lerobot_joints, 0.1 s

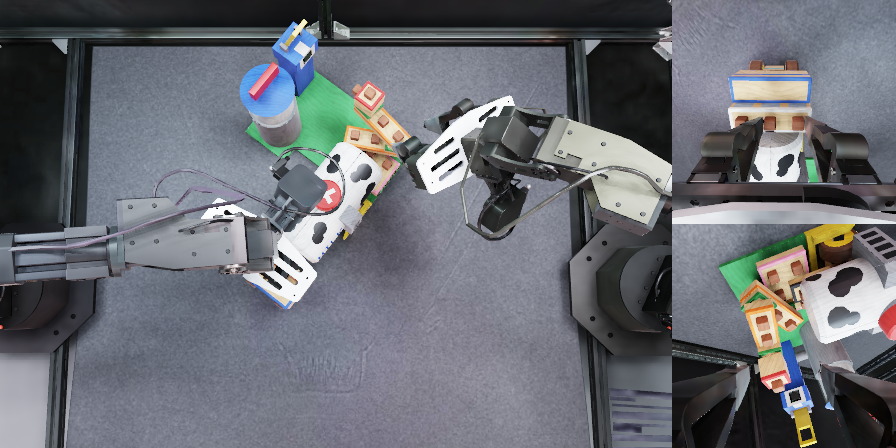R joints -27 -14 27 -3 41 -150, 196 -111 191, 28 46 -84, -60 77 22, 52. L joints 5 7 7 0 74 -47, 42 88 137, -1 -3 -100, 60 80 -3, 45. Camera 2 -9 844, 12 0 -99, 0 -100 0
{"right_j1.pos": -27.0, "right_j2.pos": -13.9, "right_j3.pos": 27.1, "right_j4.pos": -2.8, "right_j5.pos": 40.8, "right_j6.pos": -149.7, "right_grip.pos": 97, "left_j1.pos": 5.3, "left_j2.pos": 7.5, "left_j3.pos": 6.8, "left_j4.pos": -0.2, "left_j5.pos": 74.2, "left_j6.pos": -47.0, "left_grip.pos": 83}

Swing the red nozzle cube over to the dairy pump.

{"right_j1.pos": -30.0, "right_j2.pos": -8.4, "right_j3.pos": 25.3, "right_j4.pos": -4.3, "right_j5.pos": 30.7, "right_j6.pos": -169.4, "right_grip.pos": 100, "left_j1.pos": 5.4, "left_j2.pos": 7.6, "left_j3.pos": 7.1, "left_j4.pos": 0.1, "left_j5.pos": 74.7, "left_j6.pos": -47.8, "left_grip.pos": 0}
